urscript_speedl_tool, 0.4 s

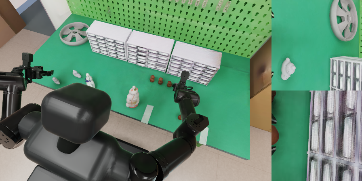R 324 999 617, 23 72 66, 94 0 -33, 37. L -601 853 655, 29 64 71, 93 -1 -37, 81. Camera 1040, 0 87 50, 100 0 0

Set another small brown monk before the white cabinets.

speedl(in_tool([0.001, -0.001, -0.001, 0.00, 0.00, 0.00]), a=5) # right
rq_move(126) # right
speedl(in_tool([0.000, 0.000, 0.000, 0.00, 0.00, 0.00]), a=5) # left
rq_move(61) # left
